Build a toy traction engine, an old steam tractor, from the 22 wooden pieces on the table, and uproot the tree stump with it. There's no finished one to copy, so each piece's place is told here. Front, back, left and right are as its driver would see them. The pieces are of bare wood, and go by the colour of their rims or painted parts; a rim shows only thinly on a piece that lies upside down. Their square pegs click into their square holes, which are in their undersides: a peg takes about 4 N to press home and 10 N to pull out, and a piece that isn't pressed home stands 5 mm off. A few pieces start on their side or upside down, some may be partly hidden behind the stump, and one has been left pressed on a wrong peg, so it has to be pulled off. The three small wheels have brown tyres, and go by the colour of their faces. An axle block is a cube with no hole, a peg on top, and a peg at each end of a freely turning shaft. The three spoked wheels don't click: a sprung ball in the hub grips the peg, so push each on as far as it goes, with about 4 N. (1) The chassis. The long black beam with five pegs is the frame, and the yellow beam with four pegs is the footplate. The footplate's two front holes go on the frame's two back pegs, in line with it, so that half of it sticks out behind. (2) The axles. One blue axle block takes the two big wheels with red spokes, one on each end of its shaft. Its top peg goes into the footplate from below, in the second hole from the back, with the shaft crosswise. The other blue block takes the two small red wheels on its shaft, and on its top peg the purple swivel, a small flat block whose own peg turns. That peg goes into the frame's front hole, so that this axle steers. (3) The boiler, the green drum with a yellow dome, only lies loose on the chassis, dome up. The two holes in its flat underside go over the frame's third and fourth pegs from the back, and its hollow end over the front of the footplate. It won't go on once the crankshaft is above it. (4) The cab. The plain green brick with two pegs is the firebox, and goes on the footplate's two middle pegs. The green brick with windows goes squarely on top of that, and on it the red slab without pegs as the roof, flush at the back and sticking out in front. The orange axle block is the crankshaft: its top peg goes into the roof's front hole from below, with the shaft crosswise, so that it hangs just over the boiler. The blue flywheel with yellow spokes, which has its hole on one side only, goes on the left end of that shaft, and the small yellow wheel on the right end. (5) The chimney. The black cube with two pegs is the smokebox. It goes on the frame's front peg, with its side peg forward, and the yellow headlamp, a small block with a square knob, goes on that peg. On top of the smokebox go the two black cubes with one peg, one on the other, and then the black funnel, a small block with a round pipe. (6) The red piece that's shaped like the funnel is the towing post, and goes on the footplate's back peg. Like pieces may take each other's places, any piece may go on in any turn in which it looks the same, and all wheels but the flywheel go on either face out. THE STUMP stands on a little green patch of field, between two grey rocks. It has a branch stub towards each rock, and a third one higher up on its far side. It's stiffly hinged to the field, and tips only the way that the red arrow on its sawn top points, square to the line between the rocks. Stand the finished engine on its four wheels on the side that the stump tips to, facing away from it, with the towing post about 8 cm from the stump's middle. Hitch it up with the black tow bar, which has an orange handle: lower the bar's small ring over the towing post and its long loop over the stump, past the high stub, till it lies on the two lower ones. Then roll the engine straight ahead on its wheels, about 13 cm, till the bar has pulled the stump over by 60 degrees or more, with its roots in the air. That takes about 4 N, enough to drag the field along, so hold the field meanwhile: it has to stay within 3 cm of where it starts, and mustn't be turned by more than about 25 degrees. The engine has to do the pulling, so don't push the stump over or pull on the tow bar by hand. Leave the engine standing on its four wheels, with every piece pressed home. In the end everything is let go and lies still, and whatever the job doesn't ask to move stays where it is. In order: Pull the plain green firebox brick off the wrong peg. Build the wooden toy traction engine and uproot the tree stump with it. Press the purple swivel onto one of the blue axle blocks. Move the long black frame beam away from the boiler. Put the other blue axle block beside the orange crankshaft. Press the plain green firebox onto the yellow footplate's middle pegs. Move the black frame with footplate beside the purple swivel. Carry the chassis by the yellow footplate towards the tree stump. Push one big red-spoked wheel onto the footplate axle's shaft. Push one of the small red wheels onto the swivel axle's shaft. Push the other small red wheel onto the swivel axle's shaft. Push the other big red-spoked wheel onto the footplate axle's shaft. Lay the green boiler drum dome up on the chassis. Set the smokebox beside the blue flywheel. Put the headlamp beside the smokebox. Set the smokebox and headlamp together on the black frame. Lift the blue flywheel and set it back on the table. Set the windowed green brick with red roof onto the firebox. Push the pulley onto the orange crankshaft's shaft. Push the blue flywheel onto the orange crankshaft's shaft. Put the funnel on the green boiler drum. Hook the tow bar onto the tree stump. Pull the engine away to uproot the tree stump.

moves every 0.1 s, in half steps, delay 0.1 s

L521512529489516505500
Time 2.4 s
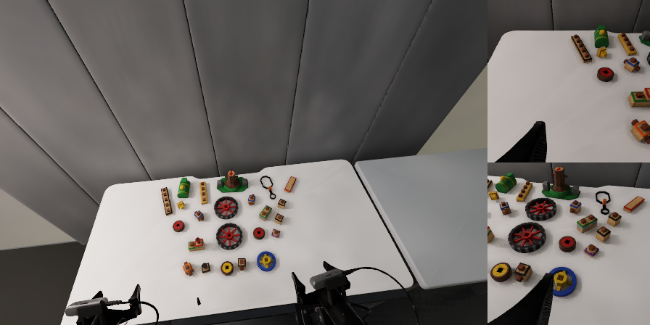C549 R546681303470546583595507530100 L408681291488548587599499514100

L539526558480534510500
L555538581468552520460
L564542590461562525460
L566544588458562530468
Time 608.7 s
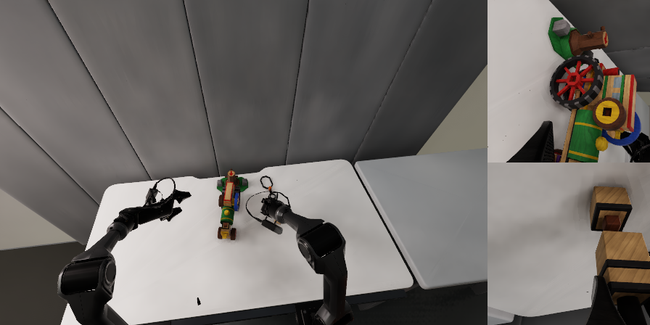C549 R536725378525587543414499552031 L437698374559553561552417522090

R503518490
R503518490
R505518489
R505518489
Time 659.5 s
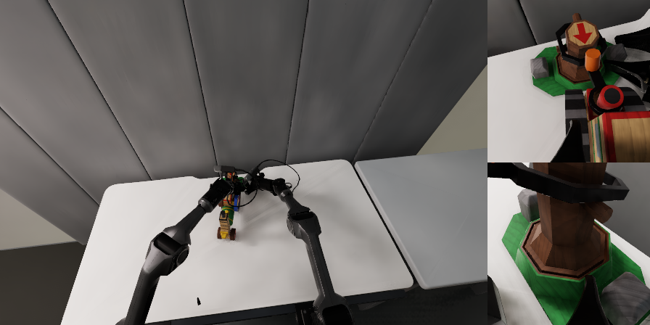C549 R495742430428546552559500581039 L482710400506579561599502489047

R500502500500500500467 L500502500500500500460
R499502498500500500467 L499504498500500500469
R500500500500500500467 L499502498500502500469
L499502498500500500469
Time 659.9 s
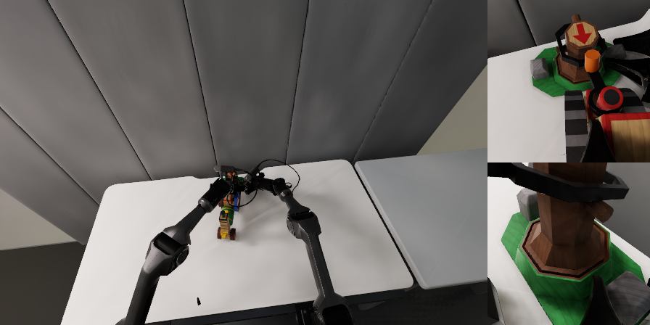C549 R495742430428546552559500581034 L482710400506579561599501489031

hold
hold
hold
hold
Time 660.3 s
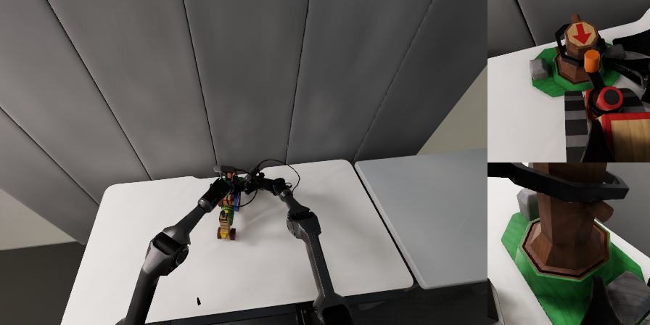C549 R495742430428546552559500581034 L482710400506579561599501488031

R508510501499502498490 L499502488
R517518503496504498490 L501500477501500502490
R517522503496506498490 L500502463
R517526503495506496490 L499504454
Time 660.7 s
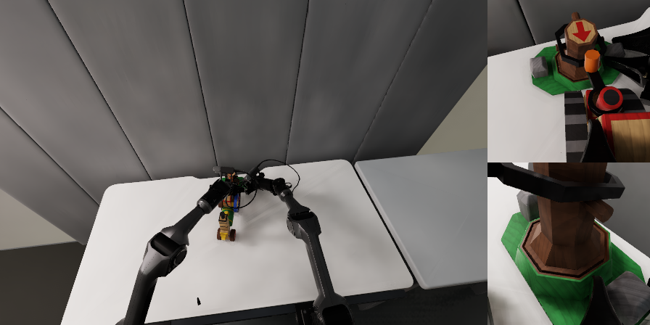C549 R495742430428546552559500581034 L482710398507579562599501488031

R516526501495504496490 L498502452
R516524501496504498490 L497502451
R516524501496504498490 L499504454
R516524501496504498490 L500504458
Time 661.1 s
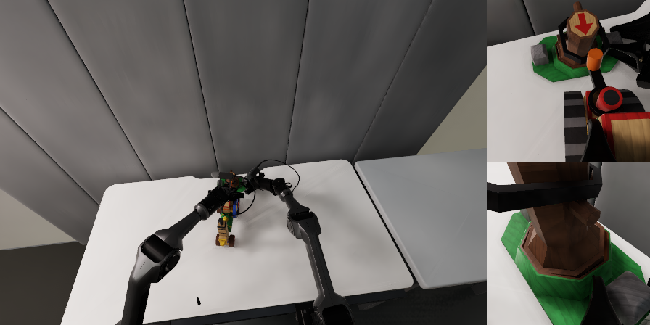C549 R495742430428546552559500581034 L481710391507578563599500488031

R516526501496504498490 L502502472
R516524501496504498490 L502502482
R516524501496504498490 L502502489
R514522502496504498490 L502500489
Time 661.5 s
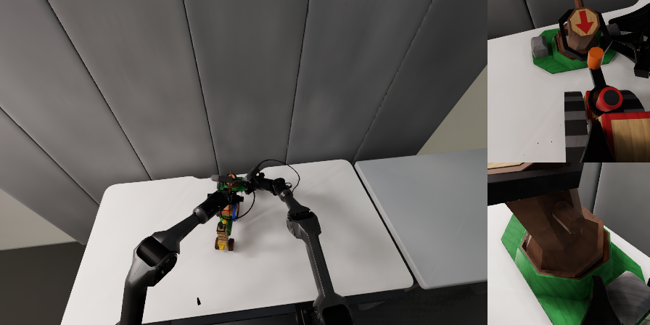C549 R495742430428546552559500581034 L480710388507578563599501488031

R513520501 L502502489
R513520501 L503502490
R513518501 L501500492
R513518501 L503500493
